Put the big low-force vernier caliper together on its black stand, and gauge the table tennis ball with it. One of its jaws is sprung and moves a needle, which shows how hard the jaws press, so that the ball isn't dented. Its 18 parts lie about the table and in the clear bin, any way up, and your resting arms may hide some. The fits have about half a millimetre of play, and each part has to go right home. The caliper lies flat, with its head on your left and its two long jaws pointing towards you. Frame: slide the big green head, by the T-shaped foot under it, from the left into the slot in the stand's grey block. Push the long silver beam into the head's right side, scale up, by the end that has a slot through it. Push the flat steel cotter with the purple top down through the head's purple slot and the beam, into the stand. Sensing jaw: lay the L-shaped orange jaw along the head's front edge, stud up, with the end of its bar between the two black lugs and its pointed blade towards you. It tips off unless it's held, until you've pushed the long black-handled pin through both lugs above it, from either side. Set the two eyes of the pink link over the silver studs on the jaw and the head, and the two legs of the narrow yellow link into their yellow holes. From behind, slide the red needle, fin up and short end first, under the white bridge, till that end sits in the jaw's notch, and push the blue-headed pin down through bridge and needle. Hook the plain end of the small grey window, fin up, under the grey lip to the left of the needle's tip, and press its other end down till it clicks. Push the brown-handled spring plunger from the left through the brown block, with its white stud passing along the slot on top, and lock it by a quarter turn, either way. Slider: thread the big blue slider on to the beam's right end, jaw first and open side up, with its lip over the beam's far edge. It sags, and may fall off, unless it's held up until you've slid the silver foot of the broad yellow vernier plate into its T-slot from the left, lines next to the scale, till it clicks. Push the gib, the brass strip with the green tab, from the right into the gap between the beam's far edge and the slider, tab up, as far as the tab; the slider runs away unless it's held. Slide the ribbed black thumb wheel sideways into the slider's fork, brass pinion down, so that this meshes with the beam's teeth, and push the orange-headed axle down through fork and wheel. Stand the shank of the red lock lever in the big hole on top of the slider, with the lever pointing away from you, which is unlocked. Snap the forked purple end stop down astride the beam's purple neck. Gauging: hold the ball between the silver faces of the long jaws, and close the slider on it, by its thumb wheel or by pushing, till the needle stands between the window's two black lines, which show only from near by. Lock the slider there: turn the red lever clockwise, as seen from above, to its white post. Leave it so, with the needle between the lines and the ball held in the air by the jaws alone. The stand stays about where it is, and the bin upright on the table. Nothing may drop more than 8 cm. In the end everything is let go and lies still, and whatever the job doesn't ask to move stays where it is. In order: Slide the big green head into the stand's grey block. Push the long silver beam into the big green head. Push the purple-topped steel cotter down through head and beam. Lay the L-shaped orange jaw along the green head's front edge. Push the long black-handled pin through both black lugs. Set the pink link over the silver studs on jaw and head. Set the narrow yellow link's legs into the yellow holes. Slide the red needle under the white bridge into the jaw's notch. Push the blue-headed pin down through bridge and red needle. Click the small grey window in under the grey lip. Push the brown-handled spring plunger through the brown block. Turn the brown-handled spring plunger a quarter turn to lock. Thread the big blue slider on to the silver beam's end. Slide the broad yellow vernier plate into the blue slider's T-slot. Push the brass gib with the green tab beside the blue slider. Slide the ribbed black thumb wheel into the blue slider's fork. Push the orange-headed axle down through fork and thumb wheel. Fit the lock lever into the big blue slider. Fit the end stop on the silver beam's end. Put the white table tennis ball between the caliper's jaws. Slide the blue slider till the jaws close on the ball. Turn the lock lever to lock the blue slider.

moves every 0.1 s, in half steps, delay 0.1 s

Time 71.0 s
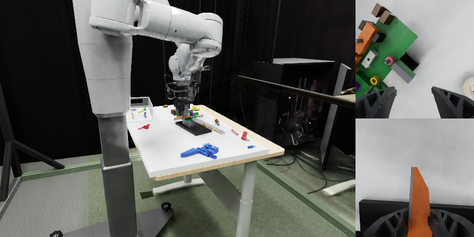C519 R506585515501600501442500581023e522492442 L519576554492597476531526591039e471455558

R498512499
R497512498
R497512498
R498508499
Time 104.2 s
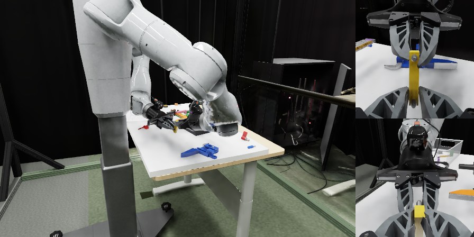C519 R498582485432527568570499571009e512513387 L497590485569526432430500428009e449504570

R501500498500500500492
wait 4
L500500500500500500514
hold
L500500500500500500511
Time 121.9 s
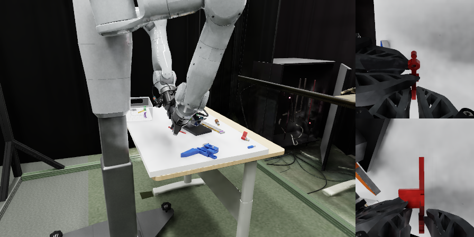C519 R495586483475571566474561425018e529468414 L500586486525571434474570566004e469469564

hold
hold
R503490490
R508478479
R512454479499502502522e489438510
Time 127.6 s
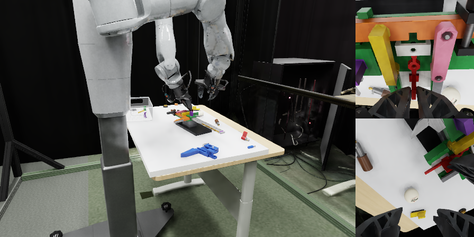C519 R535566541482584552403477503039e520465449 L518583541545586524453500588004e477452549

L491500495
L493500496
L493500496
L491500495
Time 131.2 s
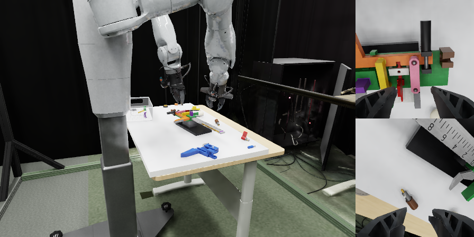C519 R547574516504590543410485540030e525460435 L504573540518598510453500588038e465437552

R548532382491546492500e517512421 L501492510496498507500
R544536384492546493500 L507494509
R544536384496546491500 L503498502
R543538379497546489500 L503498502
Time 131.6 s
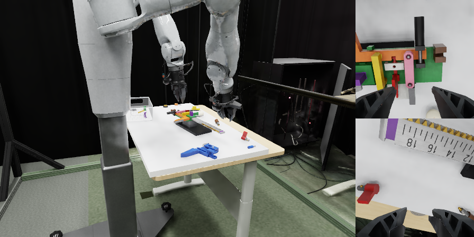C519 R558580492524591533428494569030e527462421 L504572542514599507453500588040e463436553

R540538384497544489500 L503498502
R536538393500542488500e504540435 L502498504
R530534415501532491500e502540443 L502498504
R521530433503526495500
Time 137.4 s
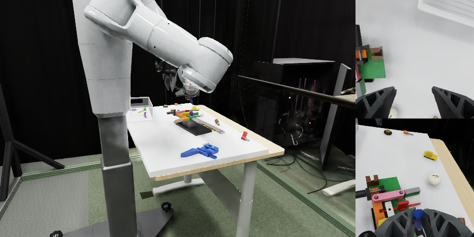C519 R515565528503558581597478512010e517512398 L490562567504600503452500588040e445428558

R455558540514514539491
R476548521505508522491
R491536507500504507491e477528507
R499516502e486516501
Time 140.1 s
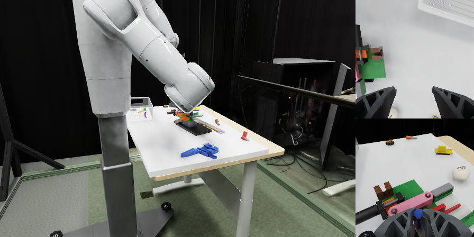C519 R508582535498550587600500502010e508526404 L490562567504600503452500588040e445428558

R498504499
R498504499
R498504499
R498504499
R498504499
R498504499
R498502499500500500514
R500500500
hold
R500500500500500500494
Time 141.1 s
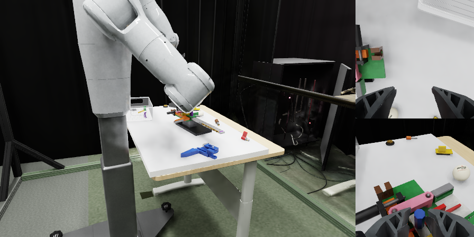C519 R507582535498550587600500502022e508526404 L490562567504600503452500588040e445428558

R500502500500500500493
hold
hold
hold
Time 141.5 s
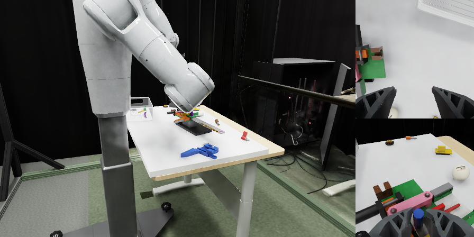C519 R508582535498550587600500502017e508526403 L490562567504600503452500588040e445429558

hold
R498494487 L487506506499498502500
R498486476 L474510512497494501500
R500482469488498497500 L443520529497488501484
R501478471476496493500 L420528540499482502484
R502466480462490489524 L399536547498478503491
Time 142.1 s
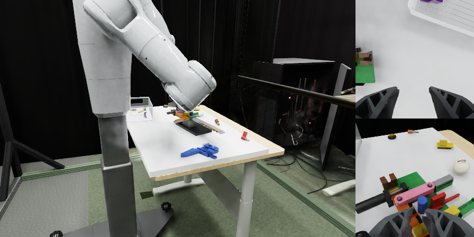C519 R507580530498556583600499504016e509523402 L482564571504600502447500585030e441430560

R499464486447486487524 L392538552496476502500
R498456499445482486514 L387540556496474502500
R498458503447480487500 L386538558498474503500
R501466503457484490500 L388538559499476502500
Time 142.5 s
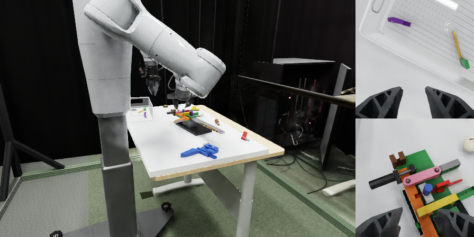C519 R505576525495584554599496515039e517514413 L461572582503600501434501575025e433433566

R506474501464486490500 L388540559499476502500
R518484497475490487500e531384572 L394538553498476503500
R519486500484492488500 L400536550500478504500
R511494497491496495500 L421534539500484504500
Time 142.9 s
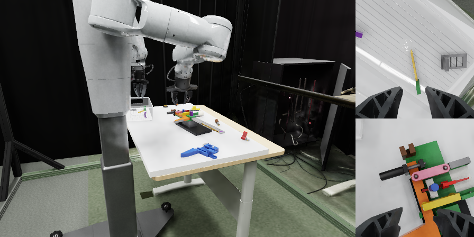C519 R504572525494594533597497525039e526494430 L441579593502600500423502564025e427438570

R504496500 L437532527498488503500
Re504460512 L466528514499494502500
Re505450515 L482526503
R513498498 L496516500
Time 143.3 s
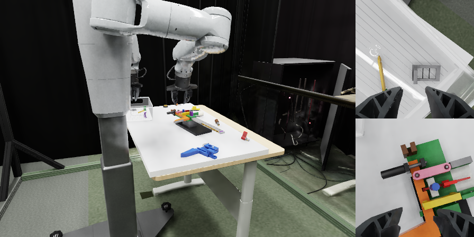C519 R504572525494595531597498526039e526488433 L431585598500600500419501558025e424444573

R507500500 L497506498
R503500499
L497502498
L497502498
L497502498
L497502498
L497502498
L497502498
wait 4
L502516501
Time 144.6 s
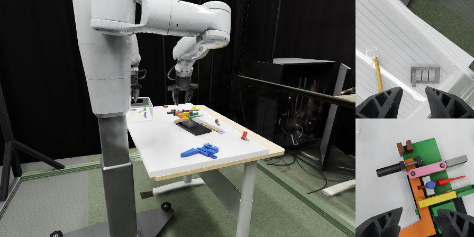C519 R505572525495595531597496526039e526485434 L430586598500600500419500558025e423446574

L502530504
L504540505
L503544507
L502536504
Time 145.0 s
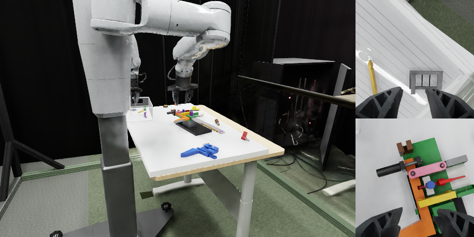C519 R505572525495595531597496526039e526485434 L430593598500600499419500558025e422451576

L503522502
L505510503502500501489
L503502502502500501489
L503500502500500500494
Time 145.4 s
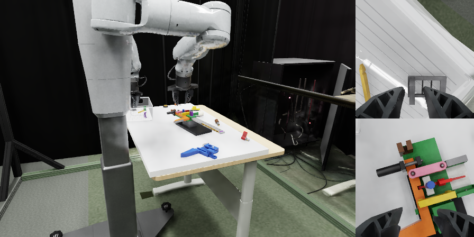C519 R505572525495595531597496526039e526485434 L430597599499600500419500558018e421455578

hold
hold
hold
L503498502500500500485
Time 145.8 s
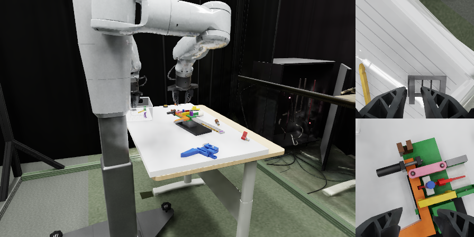C519 R505572525495595531597496526039e526485434 L430597599499600500419500558015e421455578

L502500501500500500485
hold
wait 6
R500486496 L502484501
R502474492 L503468499
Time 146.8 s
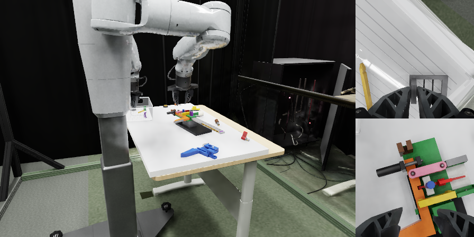C519 R505571525495595531597497526039e527485433 L430596599499600499419500558005e421454578

R517480491503510507500 L520436491501504498496
R529492487505520515500e508470475 L532414482498504499496
R553520478503536530500e508484463 L540412475497504498496
R582540472502546536500 L543418472498506496496
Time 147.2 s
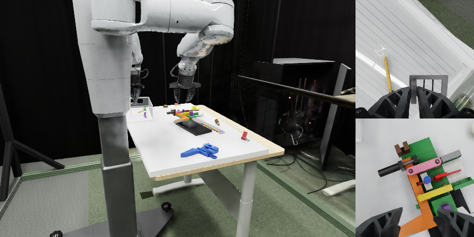C519 R509569522487593534599509513039e528484428 L436581595500600498420501560005e426441572

R589556472502552543500 L551434465498508496496
R579562470500550547500 L559448461498508496496
R568552476498542538500 L577464450496510495496
R555542482498534531500 L588474443496510495496
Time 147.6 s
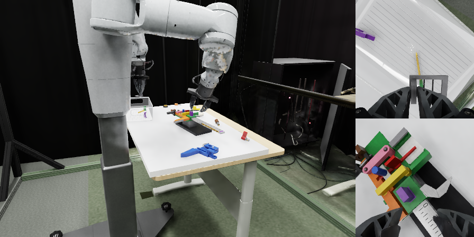C519 R524579517474588540592535483039e528488422 L445571588502600496423504563005e430432566

R534528490498522522500e497510512 L601486433494512494496
R522520495498514515500e498500515 L608494425491516495496
R512510496499506506500 L609498423491516495496
R505502499 L611498424494516494496
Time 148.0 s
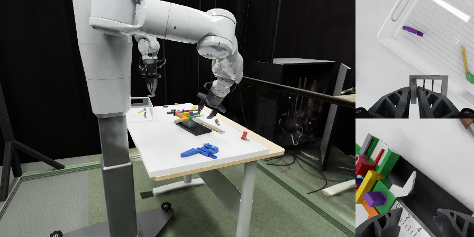C519 R531584515467584544582548469039e527492423 L466569575505599491428510569005e435431563

L609500423494516494496
L611500424492516493496
Re501484510 L610500426493516491496
Re503482511 L609500428495514492496
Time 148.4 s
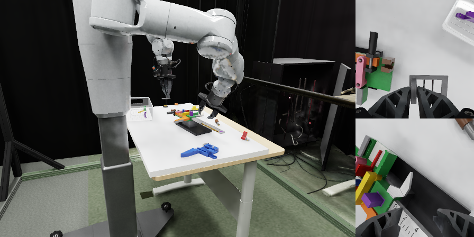C519 R531584515467583544581549468039e527491423 L488568559509599485436517575005e446434562

L608504425495514492496
L608506425495516492496
L597516432494514494496
L588524439496512495496
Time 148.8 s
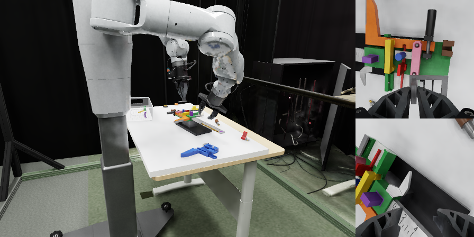C519 R531584515467584544582548468039e528489424 L513570543512597480446524581005e460440558

L561536457498508496496
Re501486510 L539542474498506496496
Re501484510 L514538492
R504502498 L503530499
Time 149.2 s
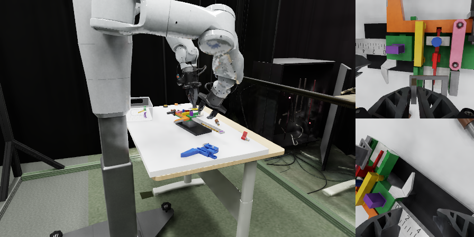C519 R531584515467583544581549469039e528488425 L521576537514596478449526582005e468446556

L499516502
L500506500
hold
hold
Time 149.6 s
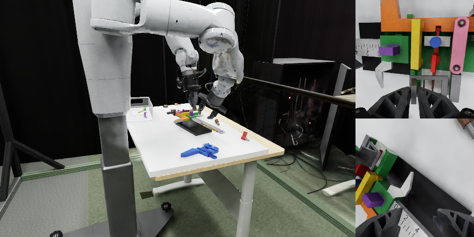C519 R531584515467584544582549469039e528487426 L521579538514596477450526582005e470449556

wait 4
L502504501
L501508503
L497506505
L494502506503500502496
L493502508
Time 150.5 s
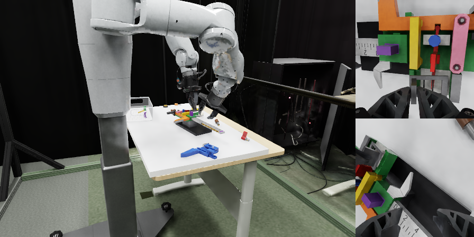C519 R531584515467584544582549469039e528487426 L521580538513597478450526583005e470449556

L493502508505500503496
L497502505509500505496
L500504504512500507496
L501504503514500508496
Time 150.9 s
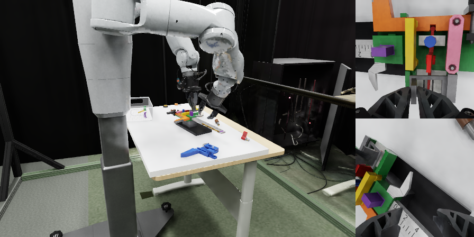C519 R531584515467584544582549469039e528487426 L521581539511598482449521584005e472449554

L503504499514500508496
L503506499512500507496
L503506499512500507496
L503506499514500508496
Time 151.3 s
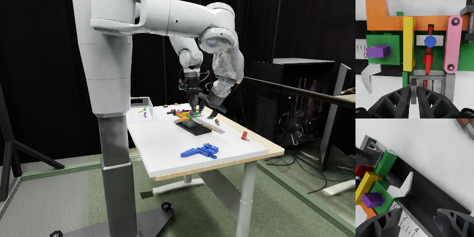C519 R531584515467584544582549469039e528487426 L521582539505600491448510585005e476449549

L503506499514500508496
L501506498509500505496
L501506498
L503506499
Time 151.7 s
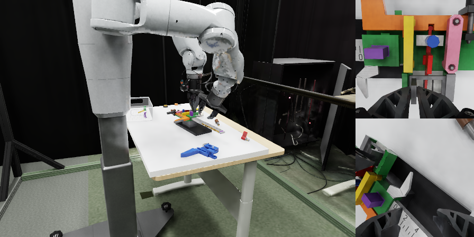C519 R531584515467584544582549469039e528487426 L521583538500600499448501585005e479450545

L501504498
L500500500
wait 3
L500500500500500500514
L500500500500500500505
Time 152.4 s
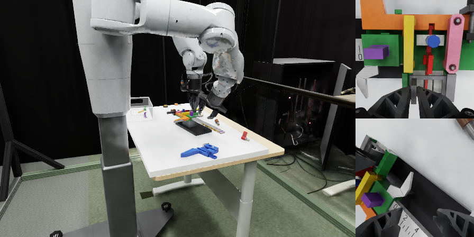C519 R531584515467584544582549469039e528487426 L521583538500600499448501585006e479450544

hold
hold
hold
hold
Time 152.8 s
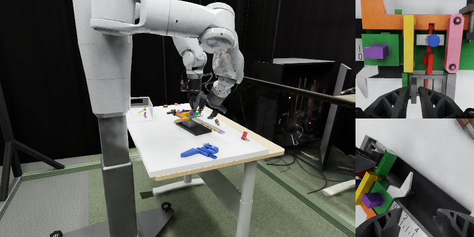C519 R531584515467584544582549469039e528487426 L521583538500600499448501585009e479450544

hold
L500500500500500500510
L500500500500500500510
L500500500500500500506
hold
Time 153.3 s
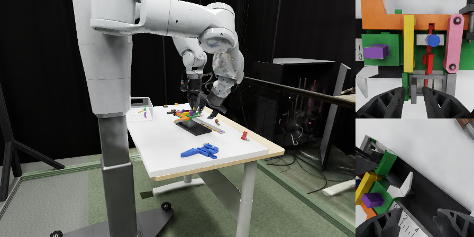C519 R531584515467584544582549469039e528487426 L521583538500600499448501585018e479450544

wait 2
R503494488497494493500 L500486500
R506490475496488488500 L500472500
R514474450492474479500 L513470501502486501500
R517464429487464471500 L526478504504472500500
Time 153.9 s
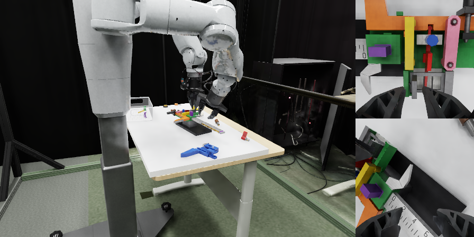C519 R531583511469587539587542474039e528484424 L521580538500600499446501584018e479449544

R521454419482458468500 L552496506507454500517
R521454415480454467500 L569514506510436499517
R519458430483460474500 L579526505511428497510
R514466441485468482500 L580532503511426497500
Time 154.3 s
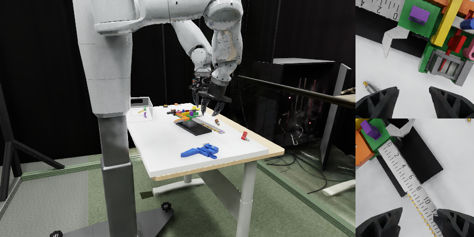C519 R535576494480596520598520499039e529470420 L532580540499600505417496556034e483453541

R510476460491478488500 L578532502510428495500
R508484475495486492500 L573530502510432495500
R505490487498494496500 L559528503508444495500
R502494497e496480511 L548526501506456494500
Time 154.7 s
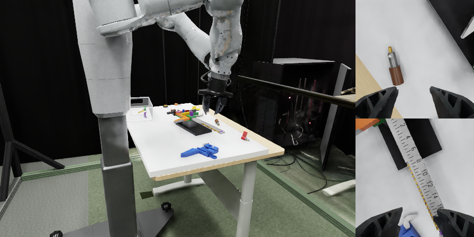C519 R536572487486598511598513513039e528463419 L547586541497599512400497507035e489468535

Re496482514 L527524502504474498500
R505498499 L514522499501490498500
R504498500 L504514500
L500504500
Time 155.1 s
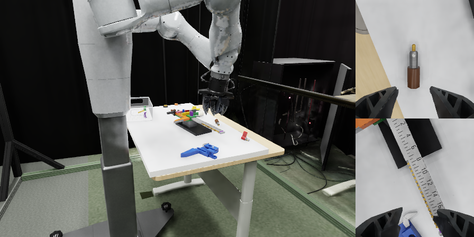C519 R536572486486598511598513513039e527460420 L553590542497599514400499491035e491478532

hold
hold
L499514502
L499528502
L498544503
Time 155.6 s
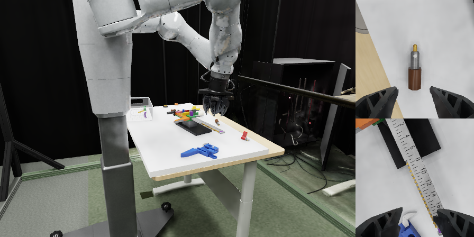C519 R537572486486598511598512513039e527460421 L553592542498599514400499490035e491480531

L499548506
L496538507
L495526504
L498512503501500498490
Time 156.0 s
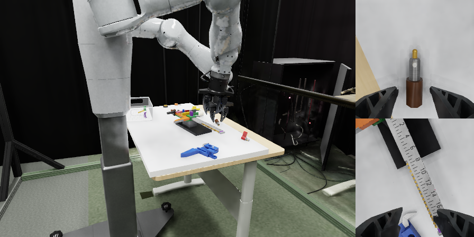C519 R537572487486598511598512513039e527460421 L553600543498599514400499490035e490488530

L499504502501500498490
L499500502500500500469
L500498504500500500473
L500498504500500500484
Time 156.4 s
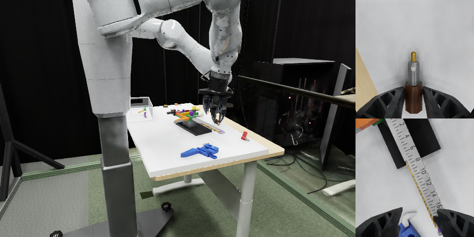C519 R537572487486598511598512513039e527460420 L553601542498599514400500490017e490488530

L500498504500500500484
L501498503500500500484
L501498503
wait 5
R488498509504494500500 L501482503
R476494516509488501500 L499466502
R452492537520474498500 L488430504500498500490
R433492553530462497500 L474404505498496499490
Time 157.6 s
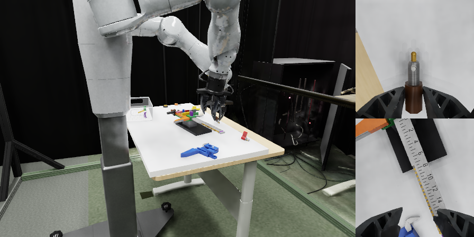C519 R533571489485598515597511520039e527460420 L552596543498599514401499490017e490482532

R410494565535454496500 L464394509497492498490
R402498570539450493500 L453402509497490498490
R394500572542450492500e508540491 L439430512497490498490
R392500571542452488500e509548496 L432452513494490499490
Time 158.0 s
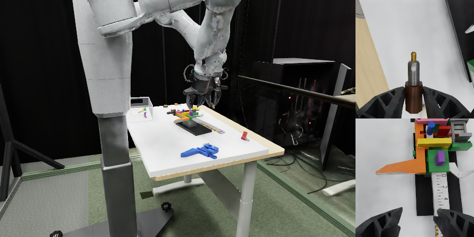C519 R517570503483592536584495553039e528461420 L544577546499599513401501484017e484461542

R397506566539458489500 L407478519494484499490e447436545
R407512558535462488500 L389490529494480499490e437442551
R427528545528470489500 L369498536493478500490
R439544531521476492500 L366498534493476500490
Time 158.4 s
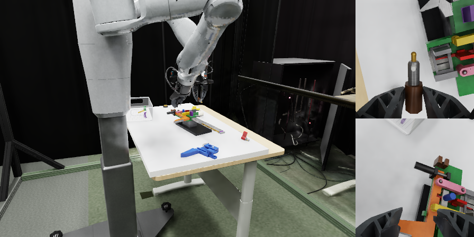C519 R499571517479581555564469571039e529470422 L525572551500600508404502472017e472448552

R454556522515484495500e498564522 L365502531492476502490
R467560515510490495500e497566517 L368506530491476499490
R477546512508494498500 L383524528493478500490
R480530507504496500500 L398540523495482501490
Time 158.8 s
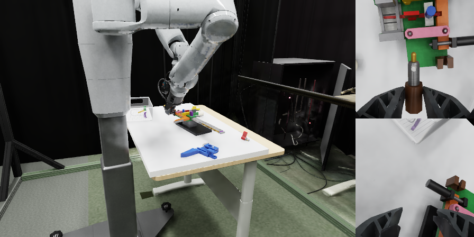C519 R491582523476575561553457573039e528480427 L496574559500600502411501454017e454444565

R492516502 L429556513496488502490
R495506501 L453566504496492502490
L475556499
L489540496
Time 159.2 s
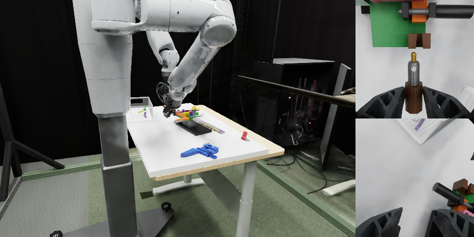C519 R490584523476575562553457573039e528482428 L487584561500600500414499449017e449449570

L500518496
L499506497
hold
hold
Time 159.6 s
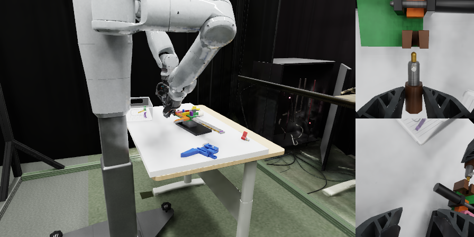C519 R490584523476575562553457573039e528483428 L486588560499600499414499448017e451452571

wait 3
L500502496
L502504492
L501504494503500499490
L501502494
L499500490
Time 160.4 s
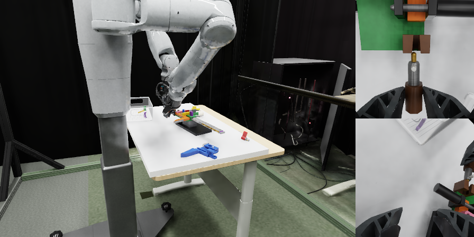C519 R490584523476575562553457573039e528483428 L487588559500600501415500448017e452452570

L501500491
L502500492
L502500492
L502500492
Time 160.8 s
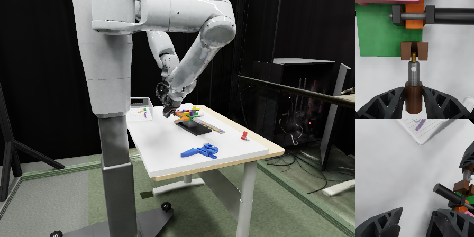C519 R490584523476575562553457573039e528483428 L488588558500600501415500448017e453453570

L503502490
L503502490
L503500490
L502500492
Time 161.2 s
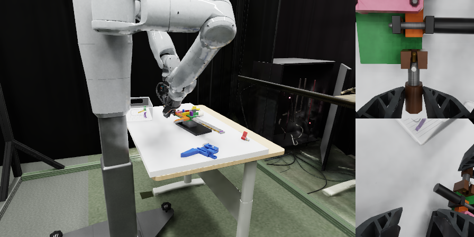C519 R490584523476575562553457573039e528483428 L488588556500600501415500448017e454453570

L502500492
L503500490
L503500490
L503500490
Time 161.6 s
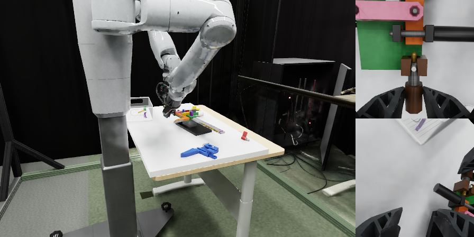C519 R490584523476575562553457573039e528483428 L489588555500600501415500448017e454453569

L502500492
L503500490
L502500492
L502500492
